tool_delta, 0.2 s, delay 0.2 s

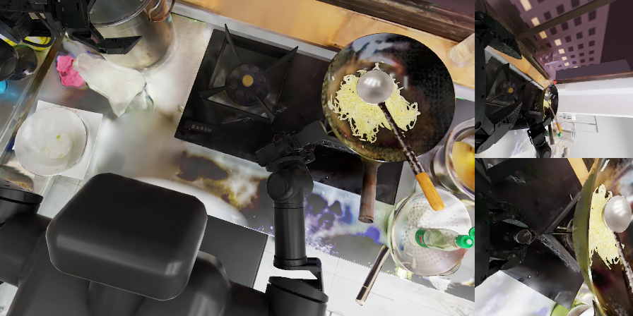R 224 985 218, 52 81 25, 44 0 -90, 43. L -201 627 430, 94 29 20, 17 12 -98, 94. Camera 1114, 0 98 18, 100 0 0

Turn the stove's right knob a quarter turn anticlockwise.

R498499502499499502481 L500500500500500500501
